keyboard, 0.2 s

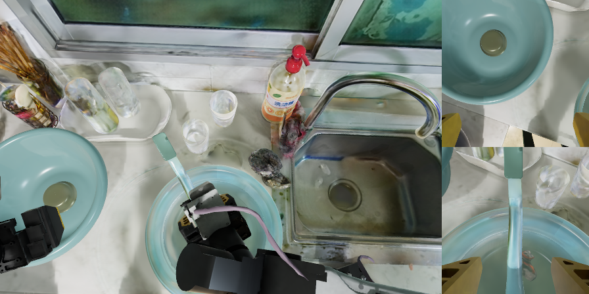R -29 553 90, -39 62 68, 86 -1 51, 53. L -306 448 43, -14 89 43, 95 0 30, 86. Camera 754, 1 93 37, 100 -1 0

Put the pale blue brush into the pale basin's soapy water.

R> r1 L> x1
